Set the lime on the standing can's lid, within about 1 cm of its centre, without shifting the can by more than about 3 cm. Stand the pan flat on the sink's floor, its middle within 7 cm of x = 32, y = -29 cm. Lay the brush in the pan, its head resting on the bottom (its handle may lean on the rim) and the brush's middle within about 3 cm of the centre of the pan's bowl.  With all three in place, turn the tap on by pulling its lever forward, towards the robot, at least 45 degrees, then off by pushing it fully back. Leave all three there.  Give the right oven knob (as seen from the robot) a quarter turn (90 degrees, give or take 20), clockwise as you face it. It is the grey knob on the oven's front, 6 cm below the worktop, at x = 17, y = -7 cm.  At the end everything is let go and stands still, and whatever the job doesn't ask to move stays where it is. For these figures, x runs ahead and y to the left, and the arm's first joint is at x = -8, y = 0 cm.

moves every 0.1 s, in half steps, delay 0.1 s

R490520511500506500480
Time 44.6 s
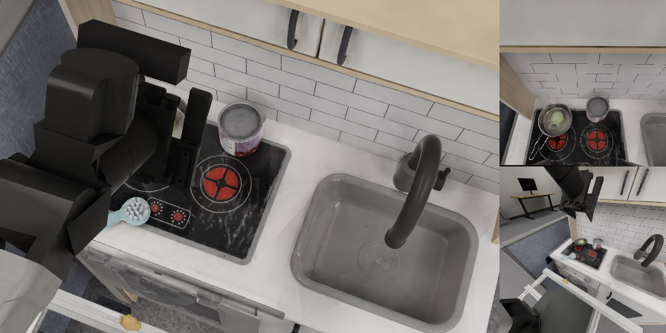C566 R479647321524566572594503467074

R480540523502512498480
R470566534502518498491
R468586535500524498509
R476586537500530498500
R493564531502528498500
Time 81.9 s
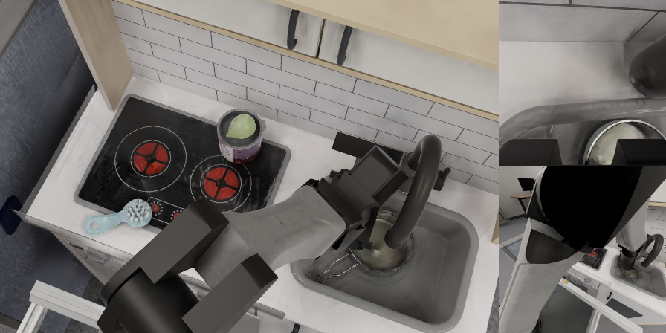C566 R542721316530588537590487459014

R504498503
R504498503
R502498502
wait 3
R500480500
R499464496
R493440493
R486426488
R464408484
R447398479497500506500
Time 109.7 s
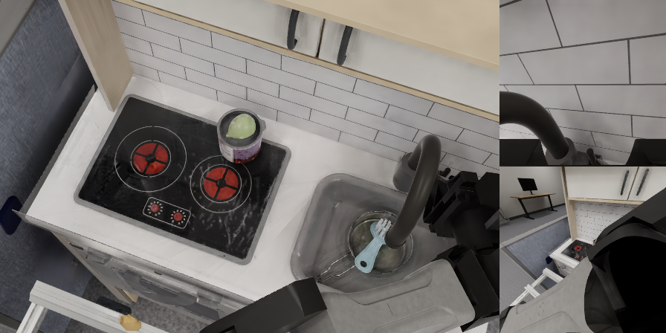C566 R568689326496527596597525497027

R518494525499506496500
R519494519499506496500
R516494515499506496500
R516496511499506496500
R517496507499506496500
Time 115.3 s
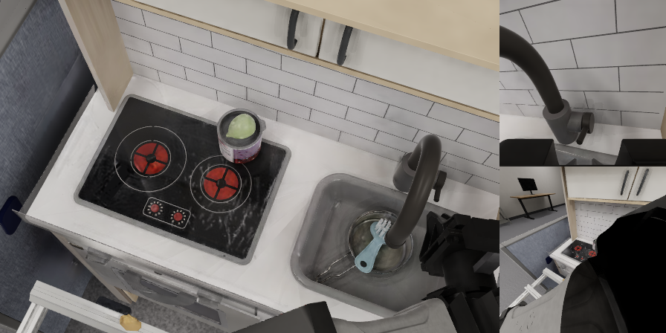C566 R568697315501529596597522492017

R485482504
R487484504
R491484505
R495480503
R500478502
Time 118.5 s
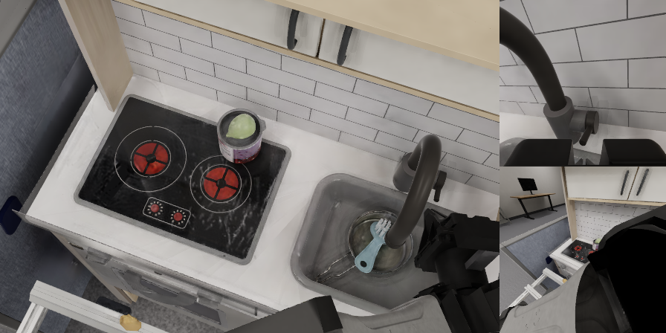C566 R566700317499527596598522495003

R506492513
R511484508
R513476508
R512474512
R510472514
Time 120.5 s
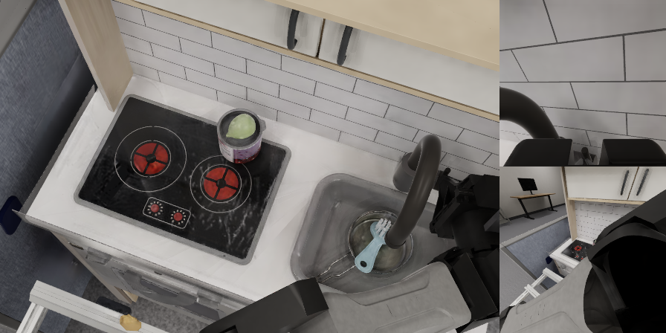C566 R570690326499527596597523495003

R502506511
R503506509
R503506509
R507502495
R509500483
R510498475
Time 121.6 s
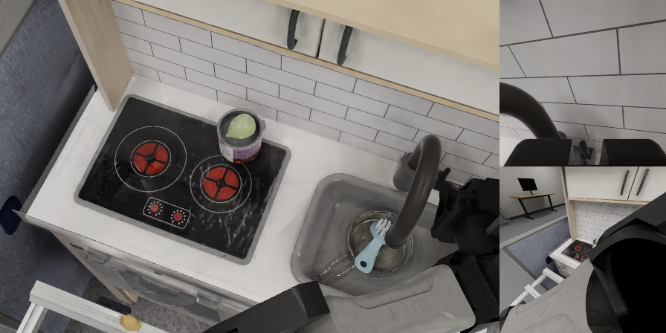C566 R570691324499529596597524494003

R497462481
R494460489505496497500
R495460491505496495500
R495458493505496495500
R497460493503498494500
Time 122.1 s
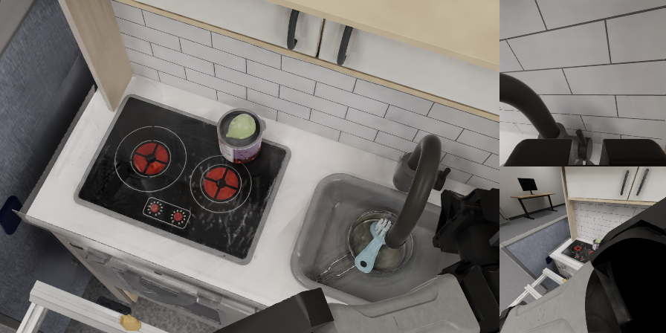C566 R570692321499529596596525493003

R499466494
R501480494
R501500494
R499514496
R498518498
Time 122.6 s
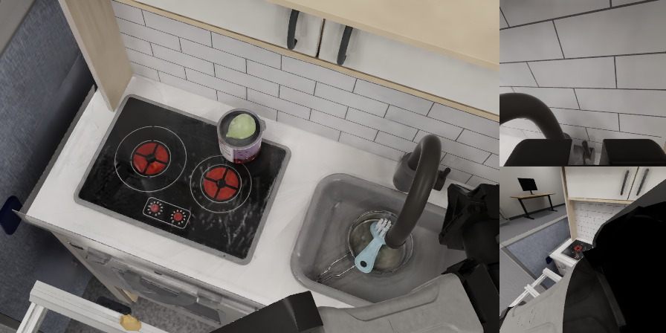C566 R570685321499527596598522495003

R498518500
R498516502
R498516500
R498516500
R498516502
R498514500
R500512500
R500512502
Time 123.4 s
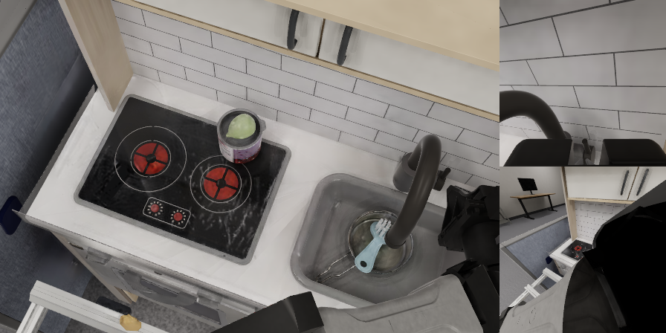C566 R570685320499528596597522495003

R500510502
R500510500
R500510500
R502510500
R500508500
R502506500
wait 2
R502496500
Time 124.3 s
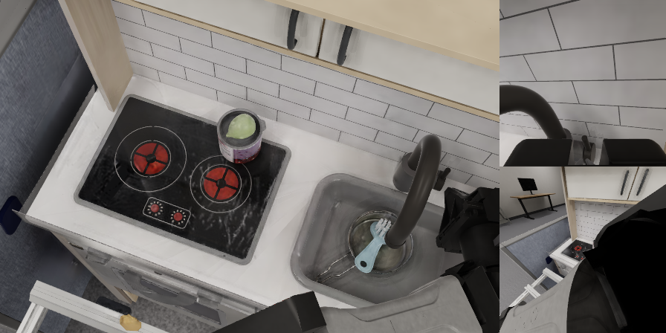C566 R570687320499528596597523494003

R504498488500508498496
R506498477500516498500
R504496462501530496500
R514468452502542488500
R531434448504550476500
R549410451505554468508
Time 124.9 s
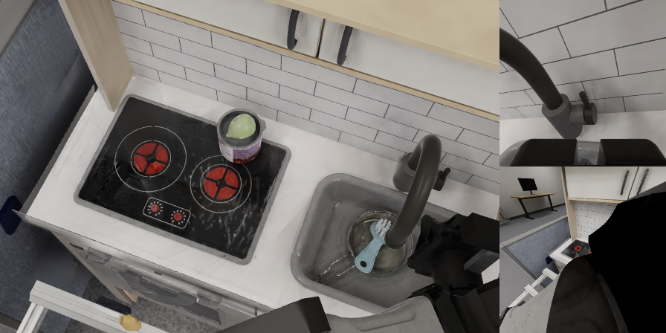C566 R564700314508534594592532480000

R548408453504556466500
R539422450503556470500
R521436445500556474500
R512444441500558476500
R494446440496556475500
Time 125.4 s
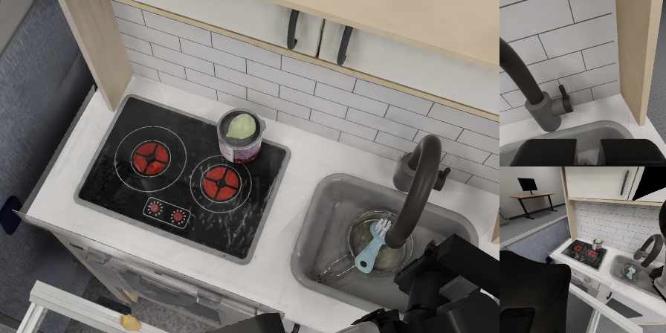C566 R565697305537536586585523453000

R481440440494556475500
R495434459496540475500
R484430473496524477500
R471432481493510479500
R444442481490504484500
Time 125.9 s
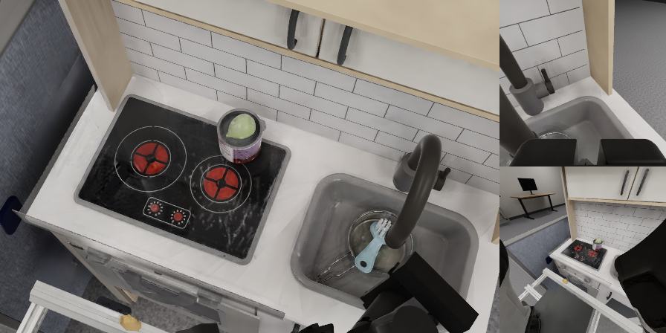C566 R558697293561540569570515430000

R435444491486486486500
R431450503484470489500
R430458505478460488500
R422468505476454488500
R420480503472450485500
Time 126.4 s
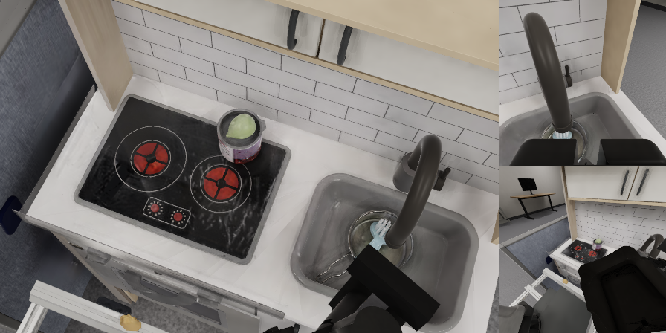C566 R546688290559542569575502434000

R420486503470450483500
R427486502469452481500
R431484501469452477500
R436482498468454474500
R438484496468454472500
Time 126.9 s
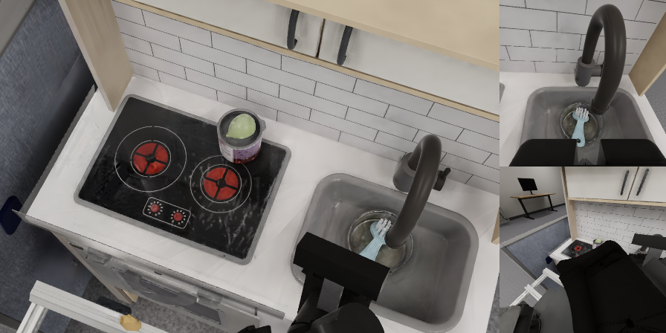C566 R535686290545551574589484457000

R438484496468456472500
R438486494470456473500
R440486494470456473500
R442486493470456473500
R442486493468456472500
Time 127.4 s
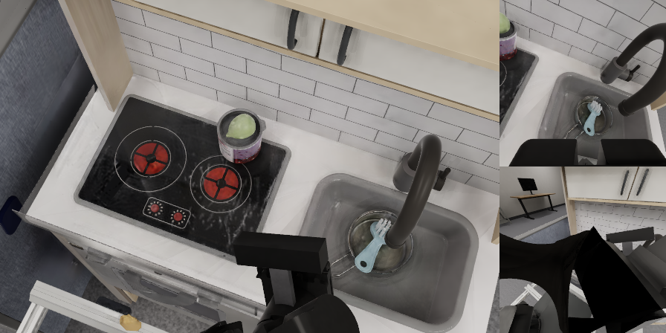C566 R526685289535559573592464485000

R441488490468458472500
R439492486468458472500
R438496484468460472500
R434502483468460472500
R432504485468458472500
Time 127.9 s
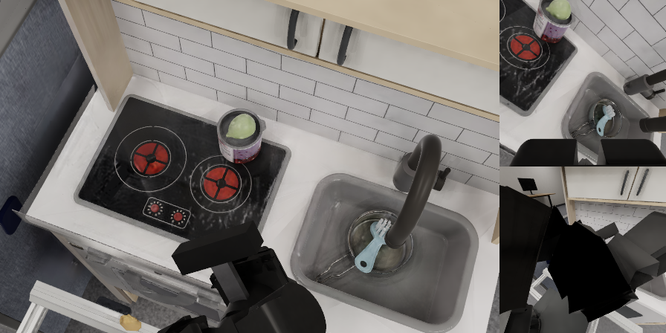C566 R515684288527567569585450516000

R428508484470458475500
R428510482470458475500
R428514482470458475500
R428514482470458475500
R428514482472458475500
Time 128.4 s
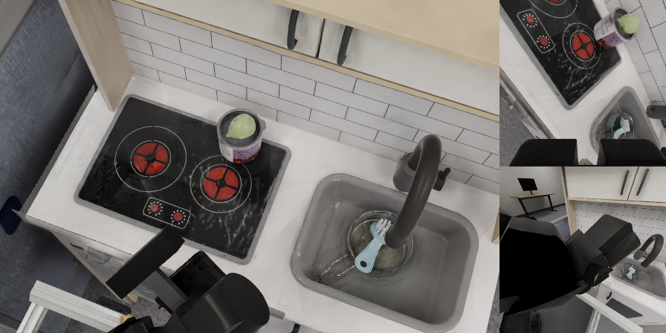C566 R501686286519576562569444546000

R430514480472458475500
R432526483472460475500
R436538485472460475500
R452560494477468478500
R475570504483478483500
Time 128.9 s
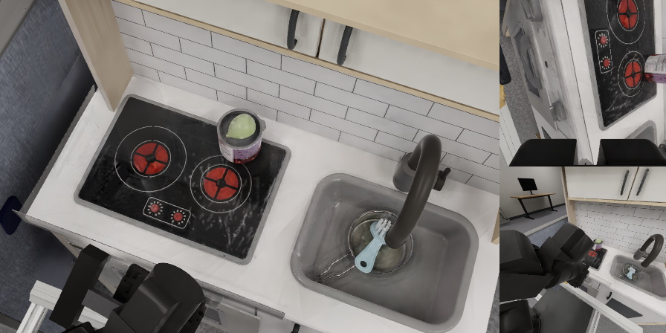C566 R486693285513584553544447572000

R495566515491486482500
R510534524501492484500
R522512538511496482500
R529502545515498484500
R525508545514498486500
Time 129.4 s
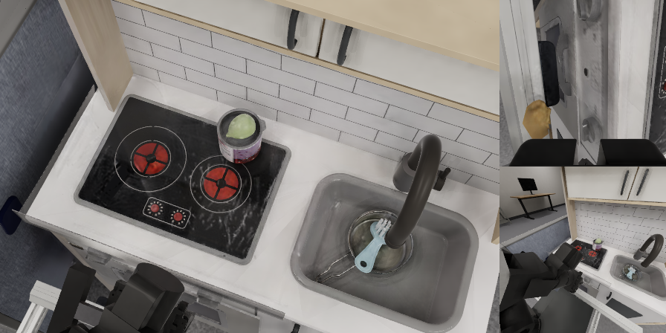C566 R482708284511589544536456582000

R518510537514498490500
R516502537514498490500
R517496535514498490500
R515494535513498492500
R513496531511500494500
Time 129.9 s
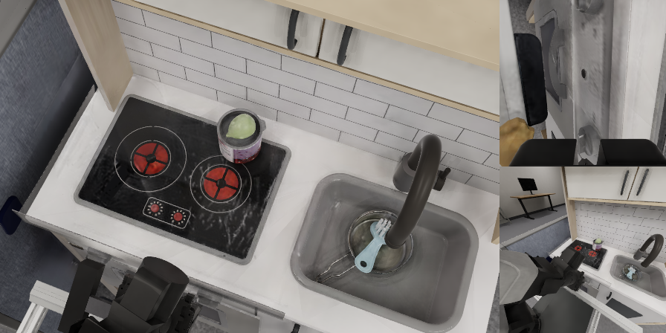C566 R484713287513589544534454582000

R510498526511500494500
R508498524511500494500
R509492522511500496500
R509488520509500495500
R507484519509500495500
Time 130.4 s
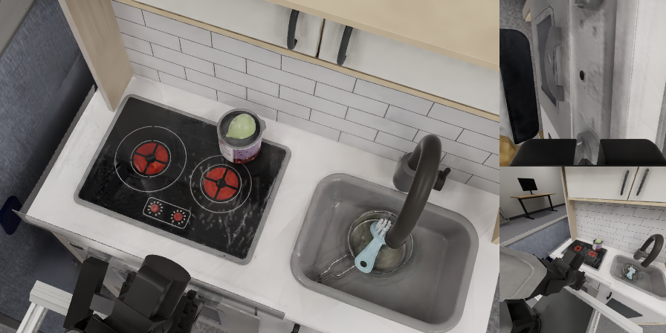C566 R484716289513588545533453582000

R507484517509500495500
R505484517509500497500
R506486515509500497500
R504488513507500497500
R504488513507500497500
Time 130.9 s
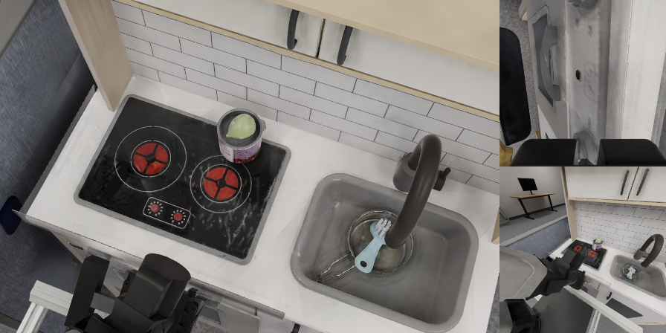C566 R485715290514587546533451581000

R503490509
R503492507
R502496502
hold
hold
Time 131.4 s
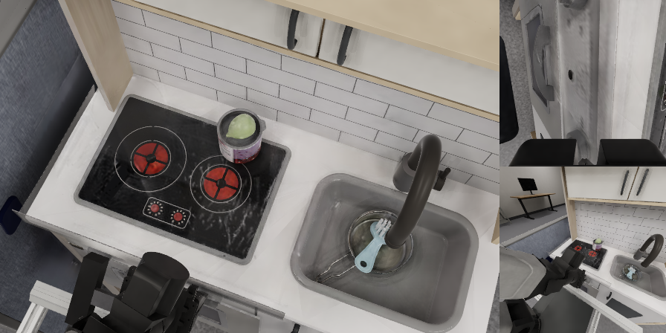C566 R485714291515586549532449580000

hold
R502508502
R503514505
R501516504
R502520500497498504500
R502518500
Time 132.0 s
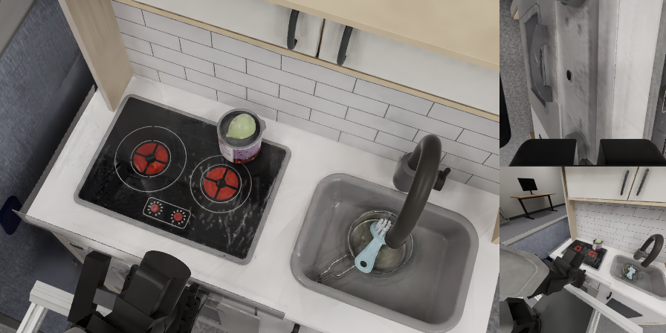C566 R486715292516586549532449580000

R507518497
R509514497499496504500
R511512496501494504500
R509512497501492506500
R507512497499490508500
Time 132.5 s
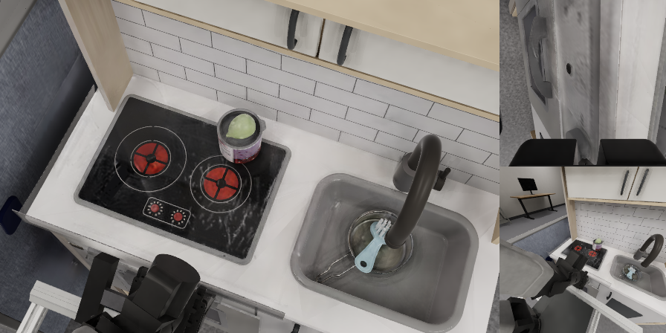C566 R488716291516586549533448579000

R506514499496490510500
R504516499492490511500
R504516499492490511500
R502516498492490511500
R504516501492490511500
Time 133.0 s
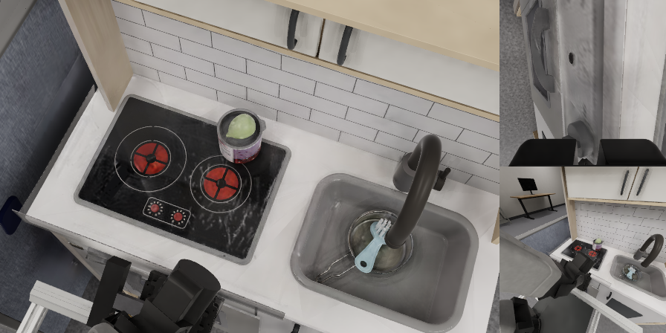C566 R491718290513587547534451580000

R502514500492490511500
R502512502494490509500
R499508504497492508500
R499506506499494504500
R497504506499494504500
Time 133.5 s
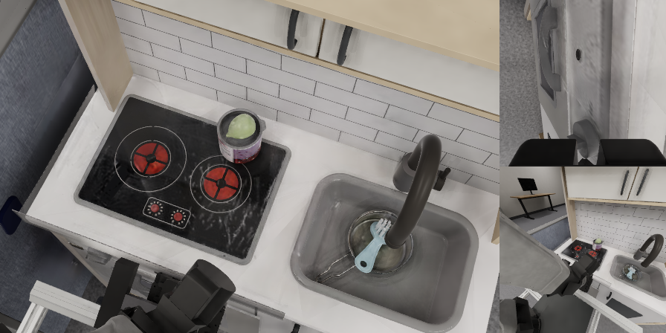C566 R492719289509589544535456583000

R497504506499494504500
R499504506499494504500
R497504506499494504500
R499502506
R499502506
R505498497
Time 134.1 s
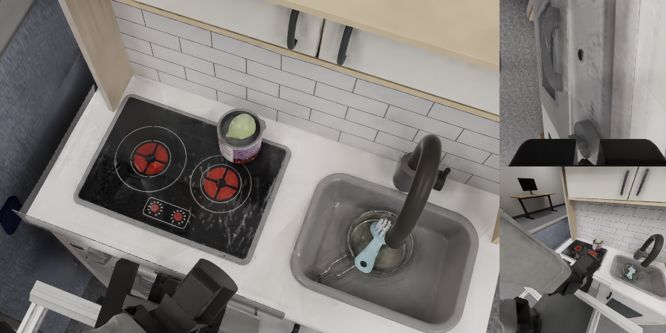C566 R492720289507590543534457584000

R510492487
R507478483
R501466480
R487448478
R480440472
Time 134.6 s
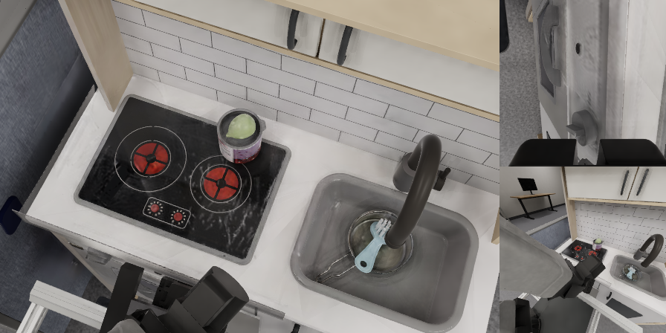C566 R494716288506589546533455583000

R480462472
R482486475493502505500
R485506477491502505500
R487510478491502505500
R491506482493502503500
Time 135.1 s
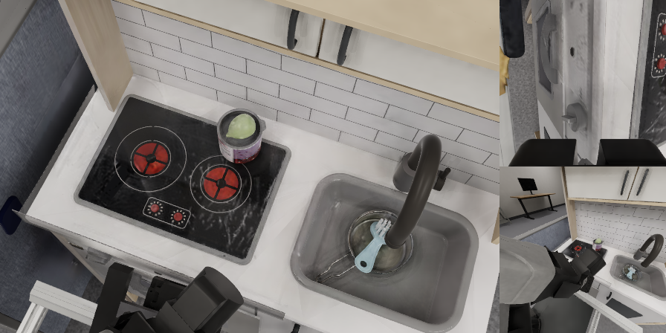C566 R493709287506588546532454583000

R494504485
R496502487
R499502492
R501502494
R501504494
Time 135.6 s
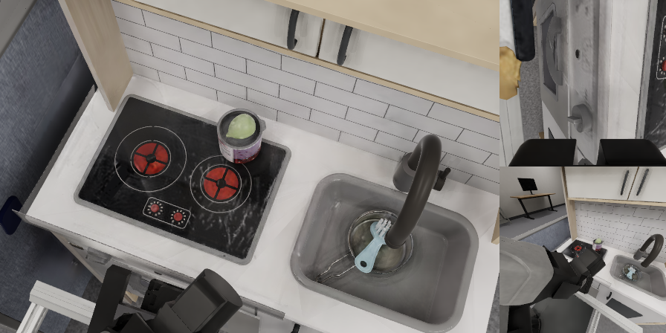C566 R492709285505589545533456584000

R501504494
R499504494
R499504496
R498502498
hold
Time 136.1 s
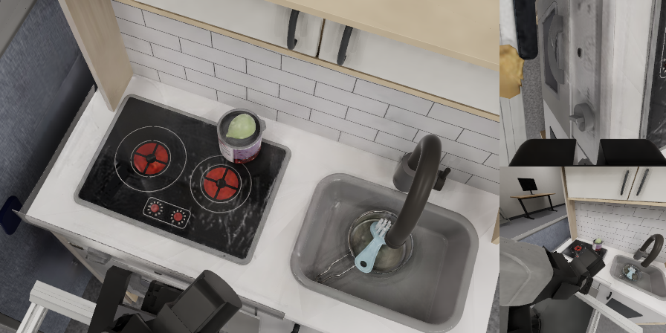C566 R492710285506590544533457584000

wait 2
R489502506505502495500
R478504513508504491500
R482502511508506491500
R494502521508506491500
R510502526510508491500
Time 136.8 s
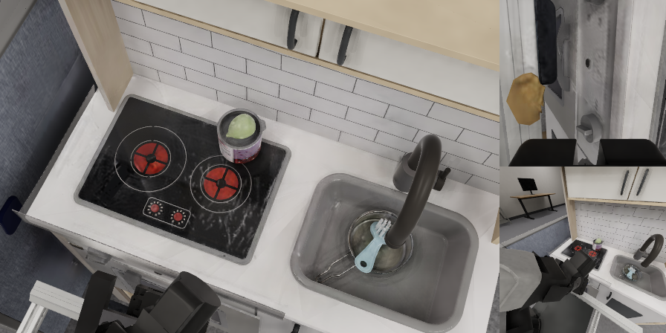C566 R487712284507589545531456584000

R510504528510508491500
R504510525507506493500
R502508523507506495500
R504508525507506495500
R504506525507506495500
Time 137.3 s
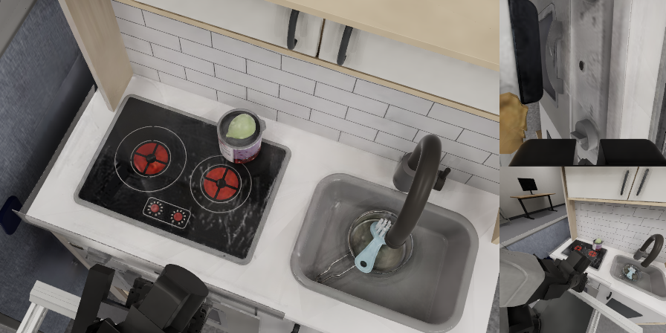C566 R487713287511588546532452582000

R505506521507504495500
R506502515507504497500
R506498511505504497500
R504498511
R503500509
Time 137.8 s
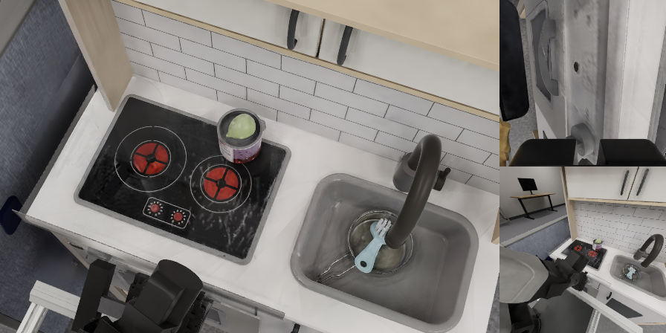C566 R487714289514587548532450581000

R501500508
R501500506
R499500504
hold
hold
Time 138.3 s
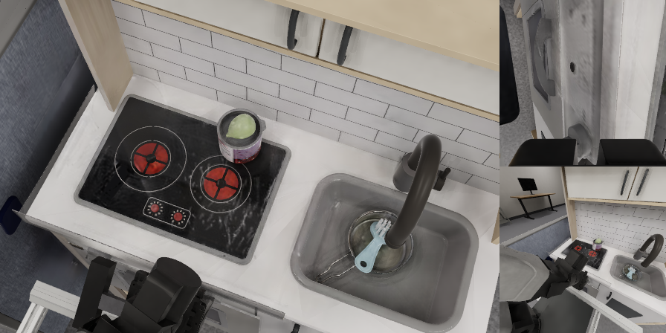C566 R488714290515586548532449580000

hold
hold
R499504504
R501508508
R501510508
R505508509
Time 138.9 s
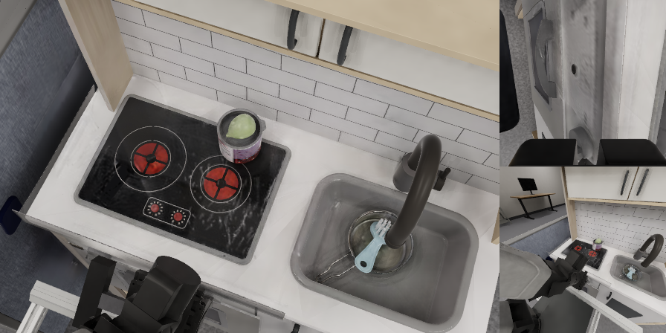C566 R487716290514587548532451581000

R509506510
R507504507
R503504507504498501500
R498504510506496503500
R494504511507496505500
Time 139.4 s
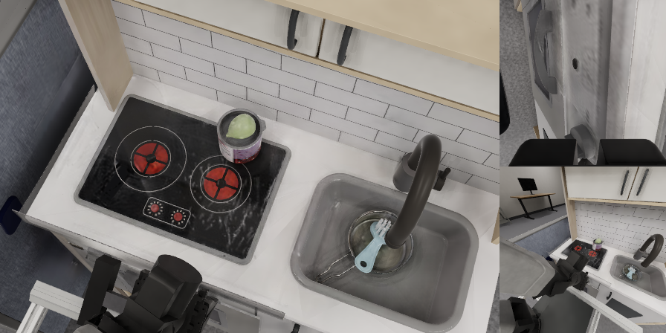C566 R489717290518587546533451581000

R490502513507494505500
R488502512507494507500
R488502514505492507500
R488502514505492507500
R488502514505492507500
R488500514507492507500
R498496502507492507500
R510492489507492507500
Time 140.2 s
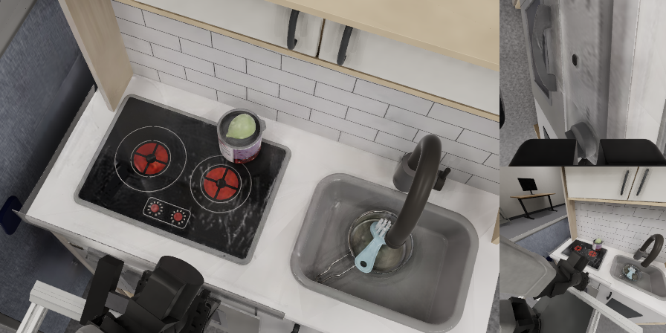C566 R490717289519587546533451580000

R504478488507492507500
R496466487503490505500
R480448489501488504500
R472442483499490506500
R478460486497492506500
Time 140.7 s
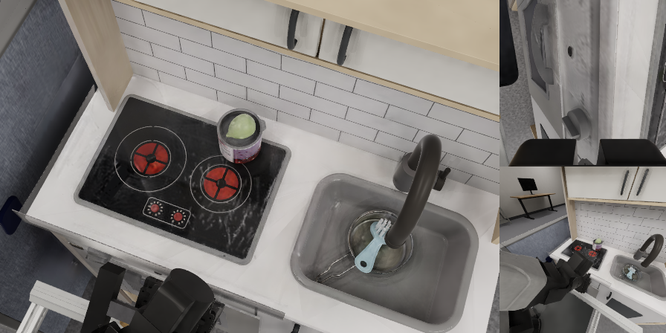C566 R491711287518585550533447578000

R482482487495494507500
R482506487492496511500
R486506490494496509500
R492498499499496506500
R496496501
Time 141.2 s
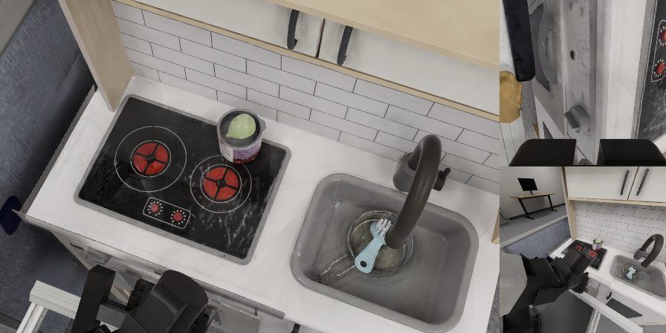C566 R489708285516586548533449580000

R499492504
R501492506
R503492507
R501494504
R502496502
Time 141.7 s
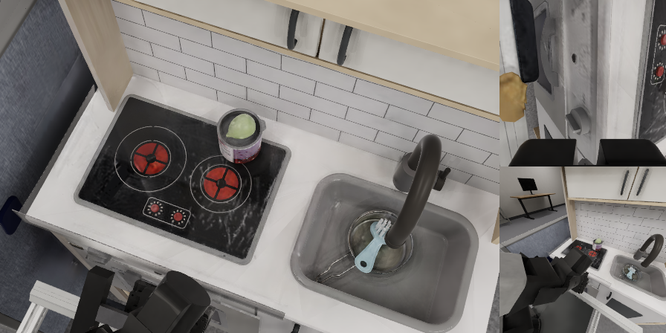C566 R488708285513586549533450580000

hold
hold
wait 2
R499482496500500498540
R493464491500500498540
R488434484498500500538
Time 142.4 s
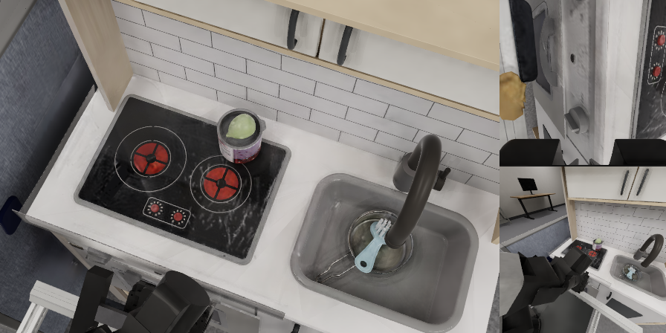C566 R488706285514586550532449580023

R482418475496500501516
R480406476
R472408471493500503500
R469460467488500510500
R471504467484502514500
